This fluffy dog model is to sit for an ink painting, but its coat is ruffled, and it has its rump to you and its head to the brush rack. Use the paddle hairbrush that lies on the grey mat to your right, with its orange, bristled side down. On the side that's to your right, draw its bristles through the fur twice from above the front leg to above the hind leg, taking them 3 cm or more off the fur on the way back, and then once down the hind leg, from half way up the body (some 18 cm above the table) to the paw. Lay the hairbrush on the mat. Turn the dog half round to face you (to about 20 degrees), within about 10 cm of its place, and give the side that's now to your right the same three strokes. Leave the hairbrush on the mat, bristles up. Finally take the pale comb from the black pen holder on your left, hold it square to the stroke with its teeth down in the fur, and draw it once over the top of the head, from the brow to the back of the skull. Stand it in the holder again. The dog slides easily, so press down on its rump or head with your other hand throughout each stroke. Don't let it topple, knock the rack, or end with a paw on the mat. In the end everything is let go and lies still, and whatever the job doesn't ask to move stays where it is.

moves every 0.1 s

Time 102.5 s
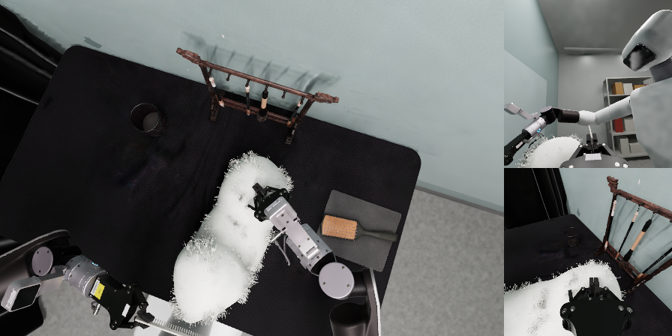C586 R501673253444549567576499564000e554653131 L451643189585463463461503408004e328639183

R501507498
R501507498
R501506498
R501506498
R501507498
R501507498
R501506498
R501506498
R501506498
R501506498
R501507498 L500503504
R501508498 L501507507
R501508498 L503510510
R501508498 L504512512
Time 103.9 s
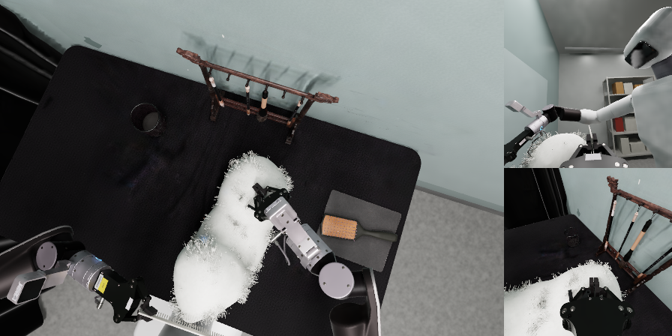C586 R501673253444549567576499564000e554654131 L452646191585463463461503408004e329640185

R501508498 L504507514
R501508498 L505502515
R501508498 L507496521
R500508498 L509491526498498501497
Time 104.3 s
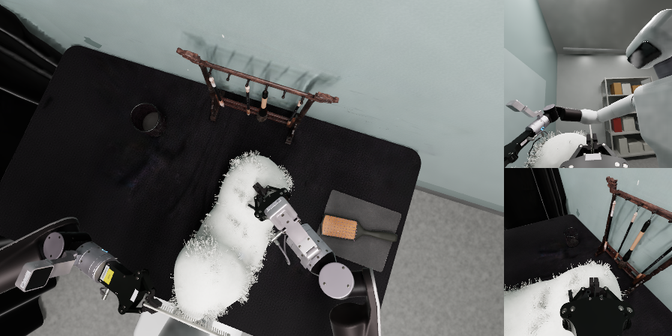C586 R502673254444548567577499564000e554654131 L454645195584462461459503409004e332642188

R500508498 L510492531498497502497
R500508497 L510495531498498502496
R500508497 L510498529
R500508497 L510500527498499501497
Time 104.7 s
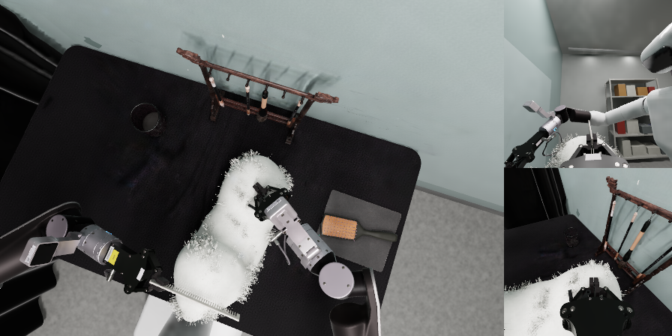C586 R502673254444548567577499564000e554654131 L458643207585463464461499408004e337643193

R500508497 L510503527
R500508497 L510505525498499501497
R500508497 L510507524498499501497
R500508497 L509509523498500501497
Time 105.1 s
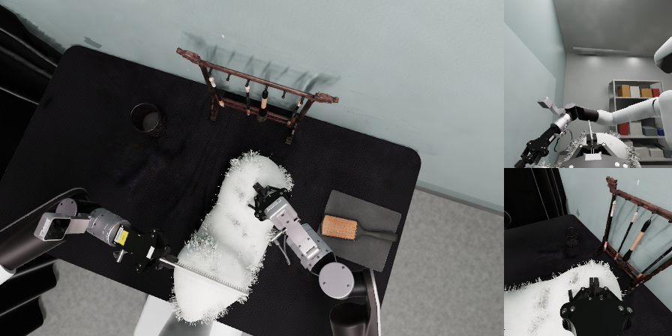C586 R501673254444548567577499564000e554654131 L462645217586463466462496408004e342646197

R500508497 L508513523498500501497e515514508
R500508497 L508516522498500502497e515515507
R500508497 L507518519497499502497
R500508497 L506517517
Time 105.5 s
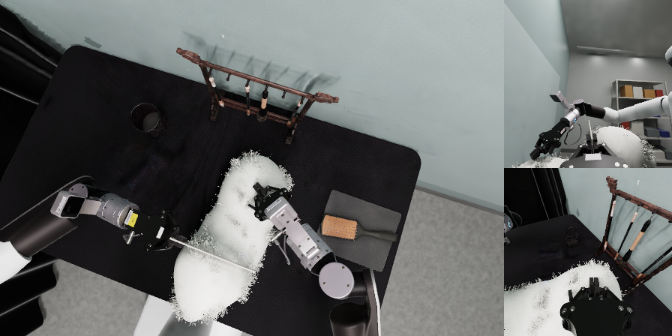C586 R501673254444548567577499564000e554654131 L465650225587463468463493407004e348650200

R500508497 L506505515498499501497
R500508497 L506493514
R500508497 L505479515
R500508497 L504472517501499501497
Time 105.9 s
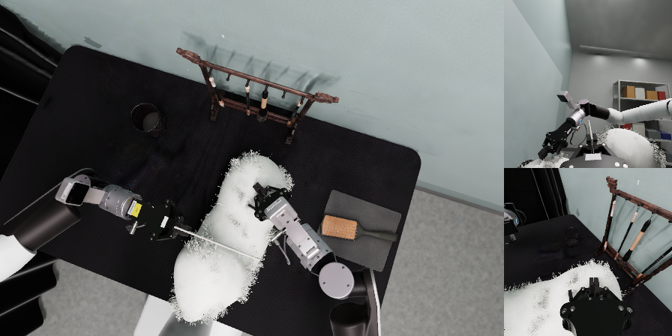C586 R501673254444548567577499564000e554653131 L468647230588464469463490407004e350649201

R500504497 L496478520500496506497
R500500497 L488485524500494510497
R502490496 L478494529500492514497
R504481495 L475498531500492516497e479485489
